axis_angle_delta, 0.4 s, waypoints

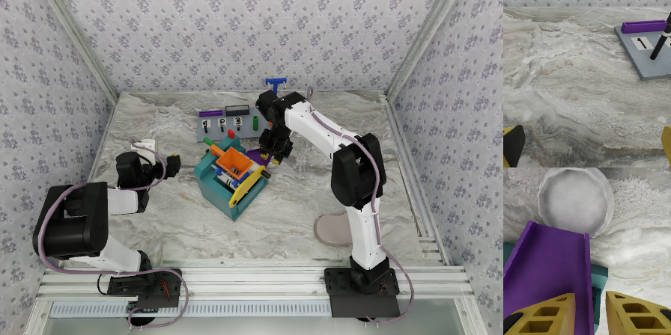R 361 -59 101, -2 15 -99, -43 -89 -13, 19. L 386 307 81, 89 -13 -44, -11 -99 7, 93. Camera -112 -3 855, 50 1 -86, 0 -100 -1

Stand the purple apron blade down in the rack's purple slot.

right position: 0.1 -0.2 0.4; rotation: 0.12 -0.99 0.11 0.8; gripper: 1.8
left position: 0.0 0.0 0.0
